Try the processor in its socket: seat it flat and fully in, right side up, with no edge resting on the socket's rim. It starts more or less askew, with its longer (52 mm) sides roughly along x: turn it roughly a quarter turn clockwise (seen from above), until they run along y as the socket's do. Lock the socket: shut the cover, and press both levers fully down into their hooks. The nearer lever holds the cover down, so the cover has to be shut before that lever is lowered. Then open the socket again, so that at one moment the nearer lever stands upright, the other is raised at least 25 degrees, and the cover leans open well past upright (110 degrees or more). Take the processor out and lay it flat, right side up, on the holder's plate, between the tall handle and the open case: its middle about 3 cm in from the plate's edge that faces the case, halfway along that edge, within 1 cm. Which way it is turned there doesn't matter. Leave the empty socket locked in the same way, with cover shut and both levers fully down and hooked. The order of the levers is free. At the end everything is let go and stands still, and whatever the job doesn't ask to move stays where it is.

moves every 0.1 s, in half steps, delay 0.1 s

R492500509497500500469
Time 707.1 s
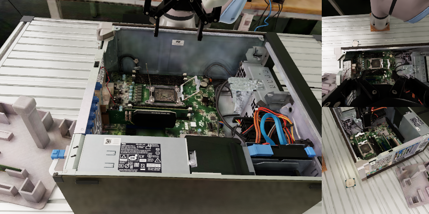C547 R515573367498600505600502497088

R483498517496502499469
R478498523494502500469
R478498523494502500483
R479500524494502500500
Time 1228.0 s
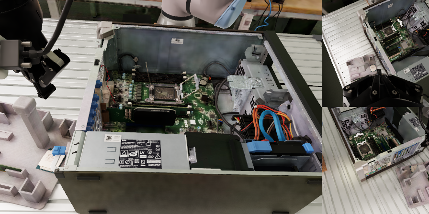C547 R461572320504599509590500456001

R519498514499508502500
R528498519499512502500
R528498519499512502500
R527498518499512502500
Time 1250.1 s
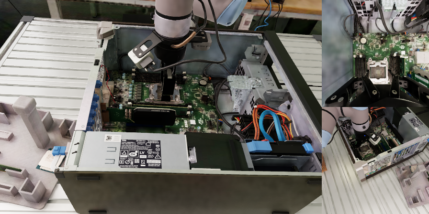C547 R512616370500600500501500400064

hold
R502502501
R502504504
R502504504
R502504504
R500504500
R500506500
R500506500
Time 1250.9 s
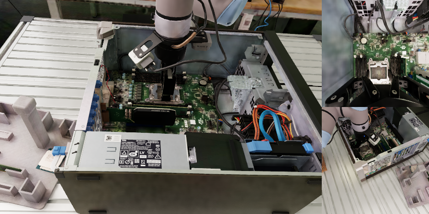C547 R513616370500600500501500400064

R502506501
R502506501
R502506501
R502504501
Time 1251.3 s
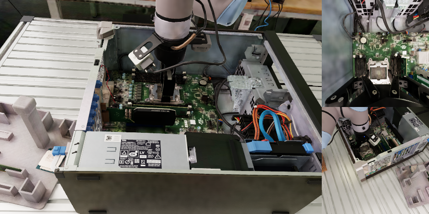C547 R513617370500600500501500400064

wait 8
R500494500
R500488500
R497478500
R493470496
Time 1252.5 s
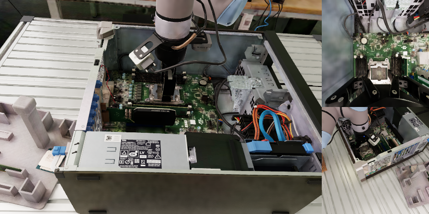C547 R513617370500600500501500400064

R491474498
R491474498
R491472498
R488466495
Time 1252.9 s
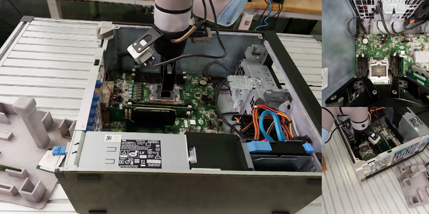C547 R512612371500600500501500400064

R493478496
R494490498
hold
hold
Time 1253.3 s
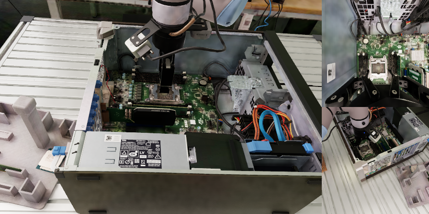C547 R511609370500600500501500400064

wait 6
R501486498
R500476497
R500466497
R500468497
R498466496
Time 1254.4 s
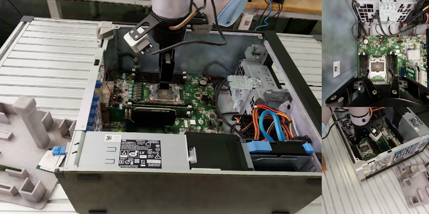C547 R510605370500600500501500400064

R500478497
R500478497
R501478498
R500468494
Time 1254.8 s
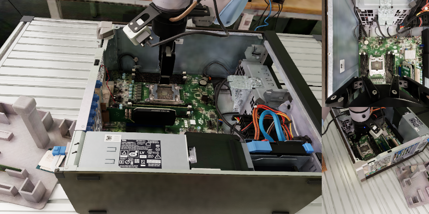C547 R510600369500600500501500400064

R501468496
R498466496
R501478498
R498478499500500500524
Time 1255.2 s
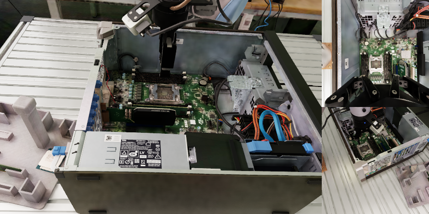C547 R510594368500600500501500400064

R498476499500500500524
R498468499500500500524
R498468499500500500512
R498468499
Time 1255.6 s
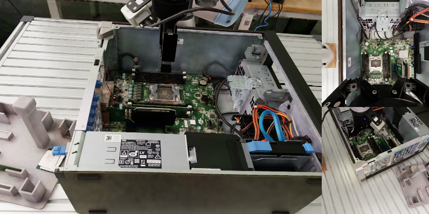C547 R510589368500600500501500400088

R497466497
R498478499
R498478499
R498476499
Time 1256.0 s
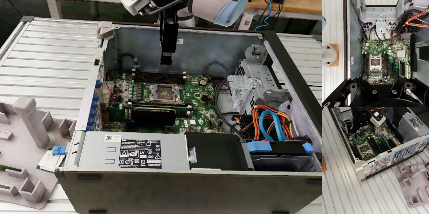C547 R509584368500600500501500400088

R497466497
R498466499
R498468499
R498468499
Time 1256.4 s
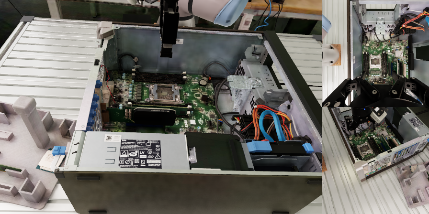C547 R509579367500600500501500400088

R498476499
R497474500
R497474500
R497466497
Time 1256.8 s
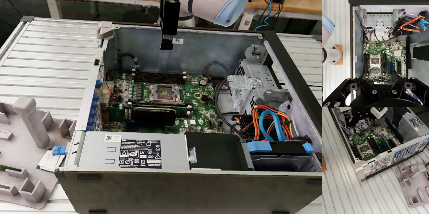C547 R509574367500600500501500400088

R497468497
R497466497
R497468500
R498474499
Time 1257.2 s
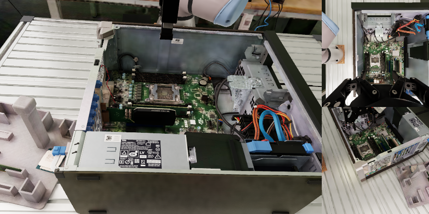C547 R508568367500600500501500400088

R500488500
hold
hold
hold
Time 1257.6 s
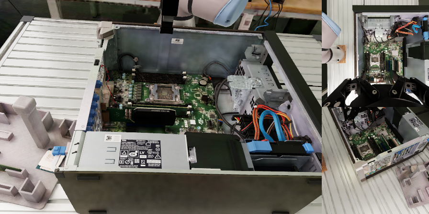C547 R508565367500600500501500400088

hold
hold
hold
hold
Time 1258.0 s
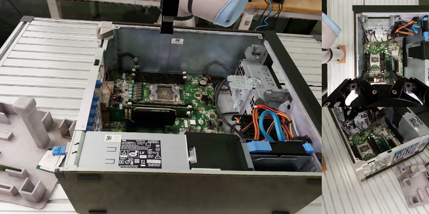C547 R508565367500600500501500400088

hold
hold
hold
hold
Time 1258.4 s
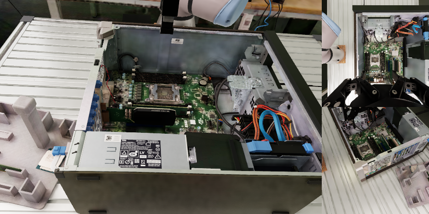C547 R508565367500600500501500400088

hold
hold
hold
hold
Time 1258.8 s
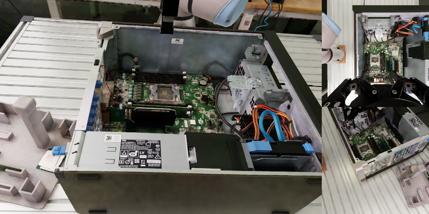C547 R508565367500600500501500400088

done
